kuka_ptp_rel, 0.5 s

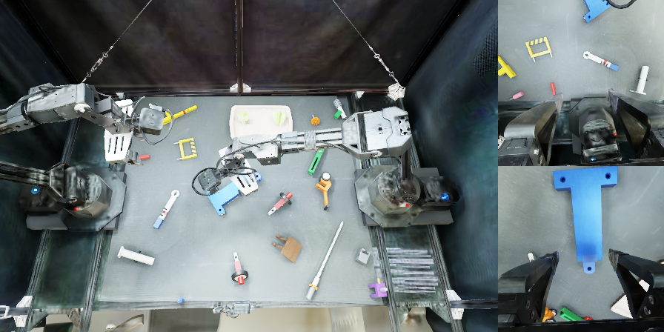R joints -5 25 -7 2 69 -32, 29 3 92, -2 3 -100, 88 47 -1, 61. L joints 13 -32 24 -2 86 11, 48 252 272, 1 -22 -98, -100 -2 -1, 61. Camera -319 -5 974, 41 -2 -91, -2 -100 2

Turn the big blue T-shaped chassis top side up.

R: PTP_REL {A1 0.35, A2 3.14, A3 -3.27, A4 -0.28, A5 0.27, A6 -0.99}
